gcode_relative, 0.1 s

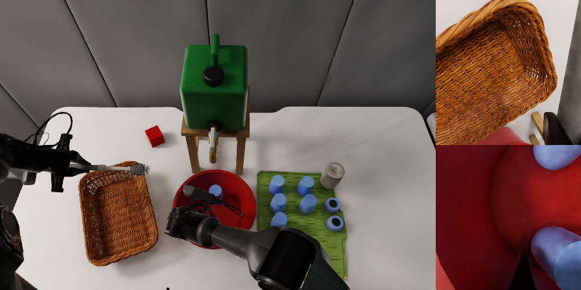R 268 56 48, 30 -10 -95, -32 -95 0, 55. L 373 366 170, 30 -38 -87, 94 -3 34, 14. Camera -6 -23 896, 54 4 -84, 5 -100 -2

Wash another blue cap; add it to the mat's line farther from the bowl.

T1 G91 G1 X0.6 Y-0.2 Z-0.1 A-0.1 B-0.1 C-0.1 S13.1
T2 G91 G1 X0.0 Y0.0 Z0.0 A0.0 B0.0 C0.0 S0.0
